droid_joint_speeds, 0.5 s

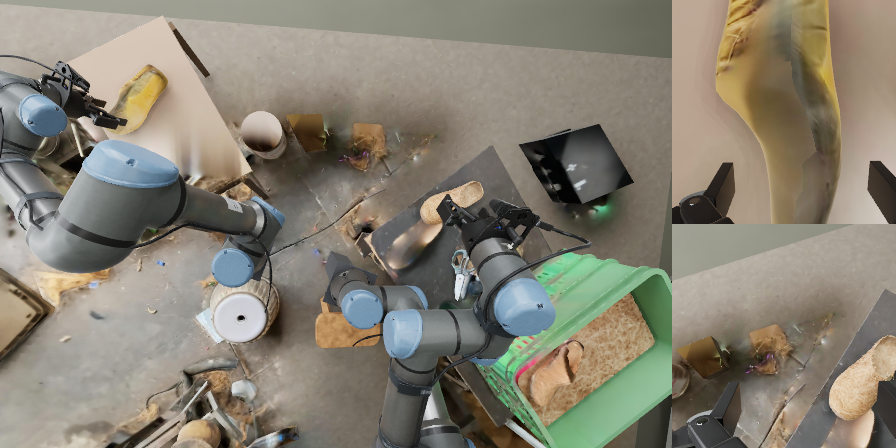R joints -71 -53 -112 -76 82 14, 373 -256 443, 51 2 -86, 2 -100 -1, 88. L joints -11 -118 -95 -74 77 97, 294 696 62, 17 -34 -93, -32 -91 27, 87. Camera 270 107 1090, -6 -16 -99, 35 -93 13

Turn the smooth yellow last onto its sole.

[0.00, 0.00, 0.00, 0.00, 0.00, 0.00, 0.00, 0.00, 0.00, -0.01, 0.01, 0.00, 0.00, 0.02]
